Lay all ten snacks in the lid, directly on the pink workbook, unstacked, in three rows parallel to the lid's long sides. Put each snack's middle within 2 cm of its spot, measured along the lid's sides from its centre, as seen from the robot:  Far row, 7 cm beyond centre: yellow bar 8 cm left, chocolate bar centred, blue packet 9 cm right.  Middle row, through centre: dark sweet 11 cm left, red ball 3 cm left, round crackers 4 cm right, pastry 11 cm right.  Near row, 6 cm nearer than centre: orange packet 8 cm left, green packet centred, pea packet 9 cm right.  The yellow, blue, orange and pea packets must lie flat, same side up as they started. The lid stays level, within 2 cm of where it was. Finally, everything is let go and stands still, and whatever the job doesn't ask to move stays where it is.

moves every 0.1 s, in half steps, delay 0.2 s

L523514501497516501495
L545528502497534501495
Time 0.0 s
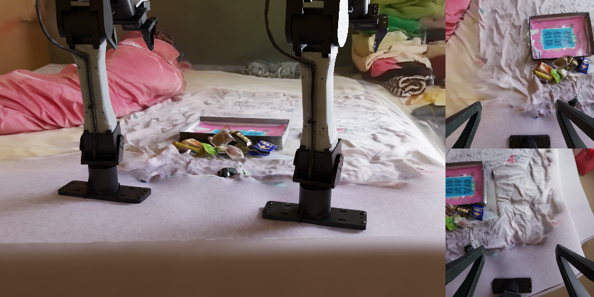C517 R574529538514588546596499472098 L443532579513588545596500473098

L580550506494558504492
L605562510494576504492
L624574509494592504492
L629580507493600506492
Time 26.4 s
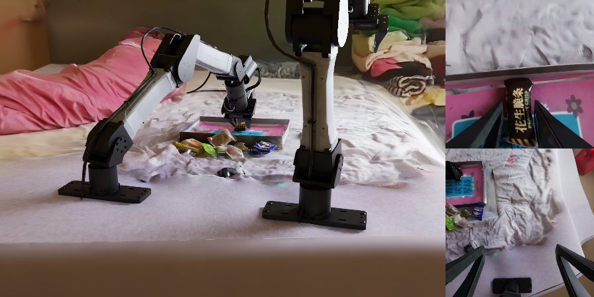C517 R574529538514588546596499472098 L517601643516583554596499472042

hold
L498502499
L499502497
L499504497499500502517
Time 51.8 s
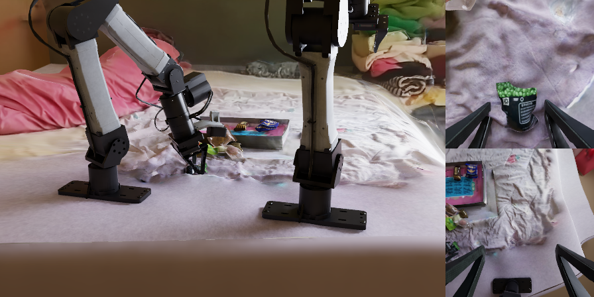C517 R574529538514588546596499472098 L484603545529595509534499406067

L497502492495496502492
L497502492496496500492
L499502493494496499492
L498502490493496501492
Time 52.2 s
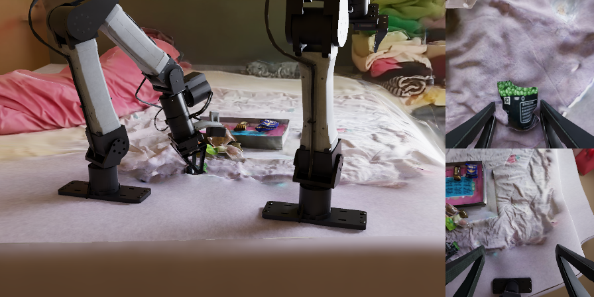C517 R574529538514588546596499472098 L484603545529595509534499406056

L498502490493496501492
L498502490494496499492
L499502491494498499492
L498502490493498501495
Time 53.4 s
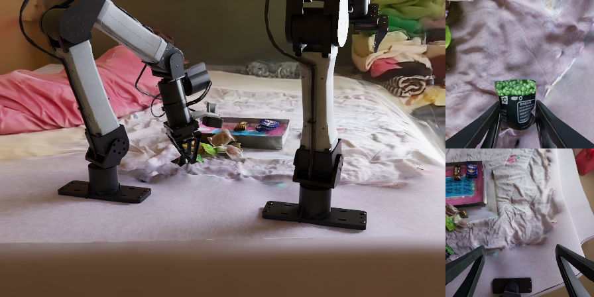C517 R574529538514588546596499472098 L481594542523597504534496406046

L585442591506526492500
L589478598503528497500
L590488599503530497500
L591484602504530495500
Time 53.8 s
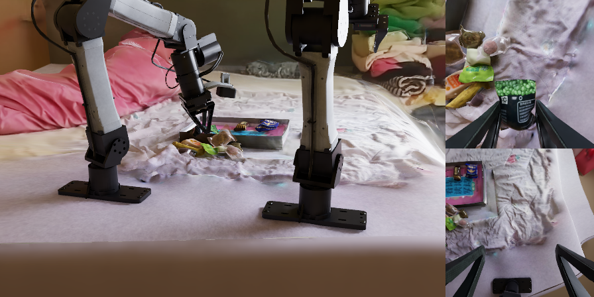C517 R574529538514588546596499472098 L491580555526596506525499403046

L592484605504530495500
L593486603504530495500
L593488603505530493500
L597488598503530493500
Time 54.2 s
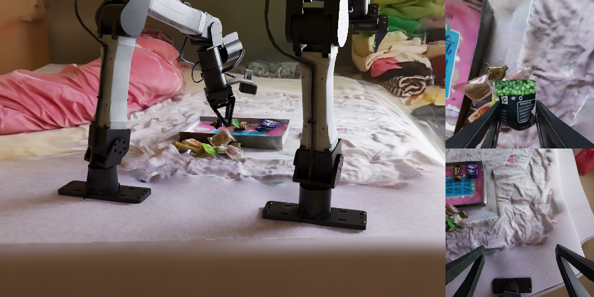C517 R574529538514588546596499472098 L505580572525597504512501401046

L601488595502530490500
L602492587504532486500
L601498580505530483500
L581518560506526481500
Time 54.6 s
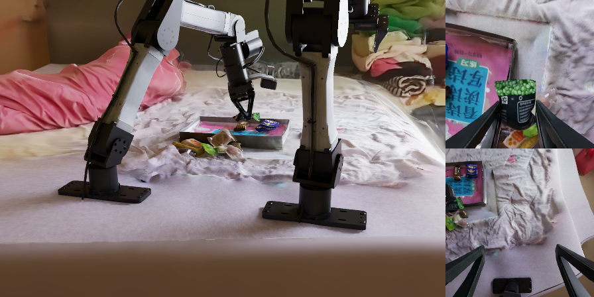C517 R574529538514588546596499472098 L521580589526596502498502400046

L562538544508522482500
L524546536506512492500
L500542537504504500500
L493528527
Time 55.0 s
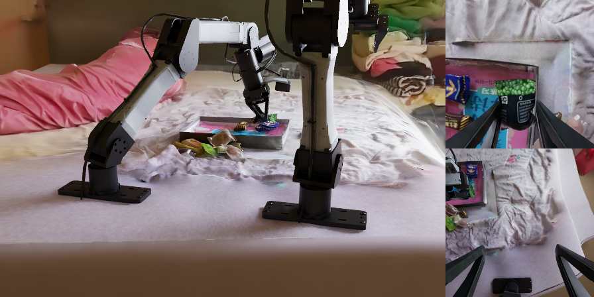C517 R574529538514588546596499472098 L532585600532595502486507401046

L496514520
L506502511
L509498508
L509498508
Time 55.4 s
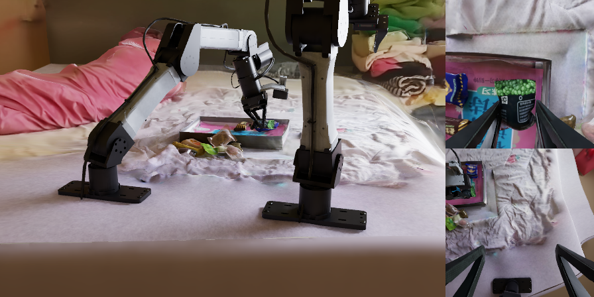C517 R574529538514588546596499472098 L530589603531595502486507401046

L509498508
L510498507
L510498507
L508500506
L507500505
L507500503
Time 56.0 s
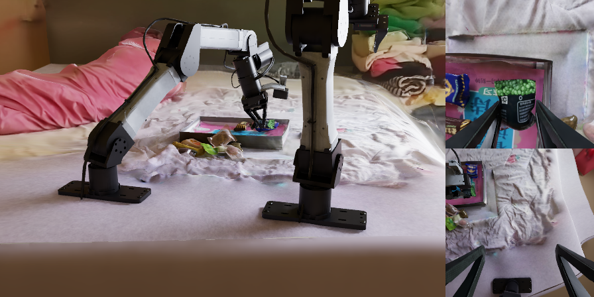C517 R574529538514588546596499472098 L531589603531595502486507401046

L506500502
L507500503
L507500503
L506500502
L506500502
L506500502
L506502502
L506502502
L506500502
L518518499
L529536497498502499500
L526552496495502502500
L515564495493500506500
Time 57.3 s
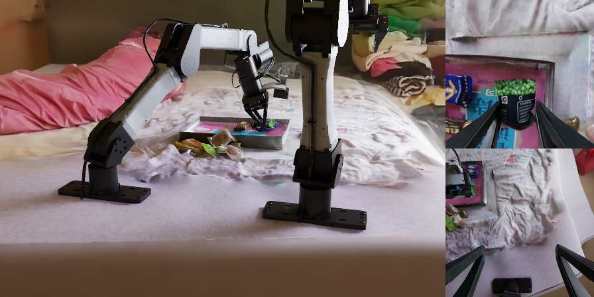C517 R574529538514588546596499472098 L532590604532595504486509401046

L511554494494500504500
L509540493497500503500
L509528489495502502514
L505524487495502502511
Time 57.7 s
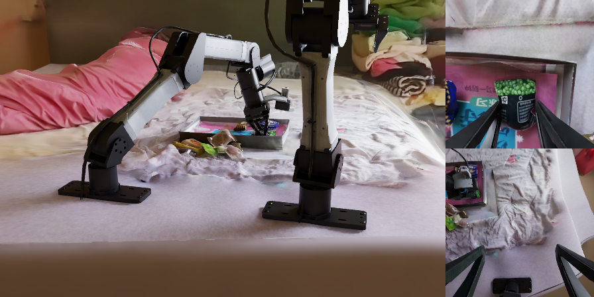C517 R574529538514588546596499472098 L532598605530595502486506401046

L506522485495500502505
L506514485
L506514485
L506512485
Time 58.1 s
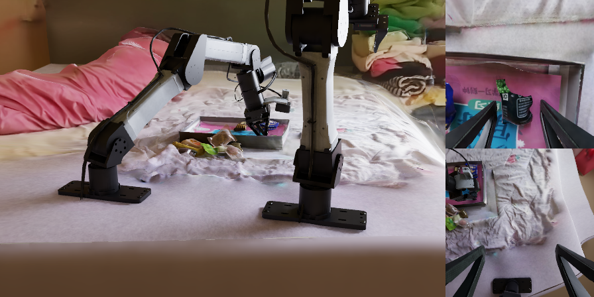C517 R574529538514588546596499472098 L533600606530595502486506401057

L506486485498502499500
L507458483501502498500
L505428483500482496505
L506396485501464492505
L494374484499436491513
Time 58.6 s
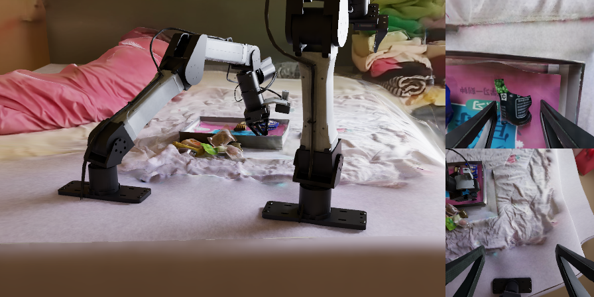C517 R574529538514588546596499472098 L532600605529596500486505401058

L480368476497416492510
L456398470494402493514
L440434468497396492510
L425452466498392490514
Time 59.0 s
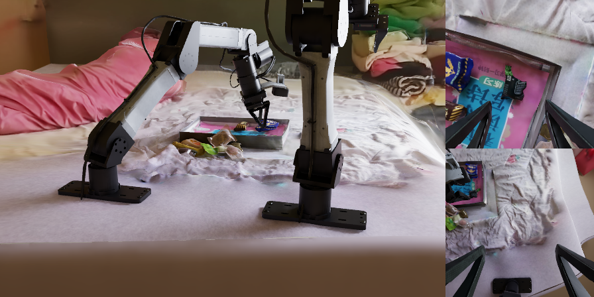C517 R574529538514588546596499472098 L529587604529595508515504401074

L417452465498390488510
L417442469503390484505
L416438473505390483500
L414456477507394483500
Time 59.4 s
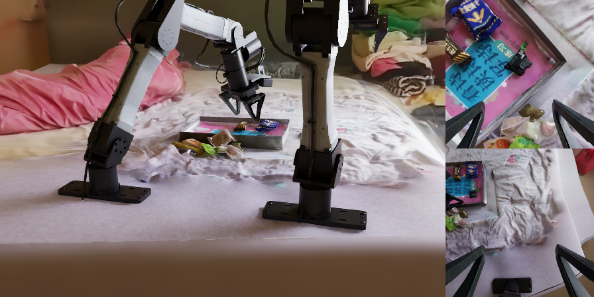C517 R574529538514588546596499472098 L517582598524595521561502421090

L415476479506398485500
L431528484501428494500
L448566489497454503500
L466554492496476505500
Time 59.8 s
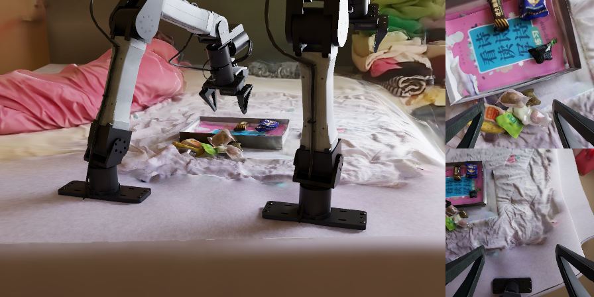C517 R574529538514588546596499472098 L505578594517593534591499459090

L477528497497484503500
L487510501499490502500
L489508500499492502500
L489508500499494502500
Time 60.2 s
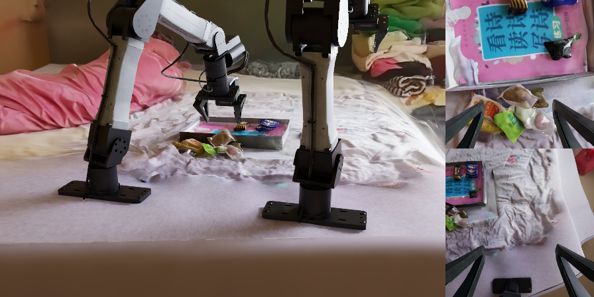C517 R574529538514588546596499472098 L501584593512593534595499470090

L489508500501494503500
L489508500501494503500
L490508498499494502500
L490508498499494502500
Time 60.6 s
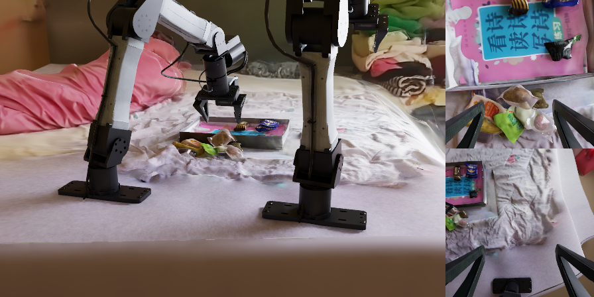C517 R574529538514588546596499472098 L501585593512593534596498471090

L492508499499494502500
L492508499499494502500
L492508499
L490508498
L490532498499494502500
L488554497498492504500
L487570495496494505500
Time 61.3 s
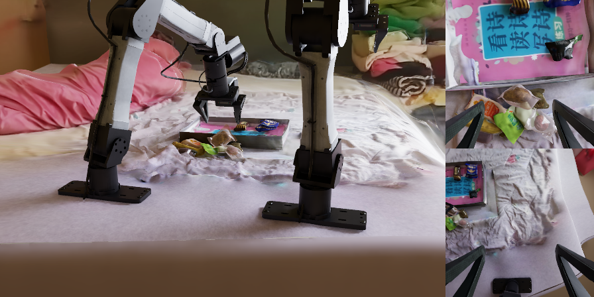C517 R574529538514588546596499472098 L501585593512593535596498471090

L487578495496494505500
L489566495496496505500
L488554493496496505500
L491528496
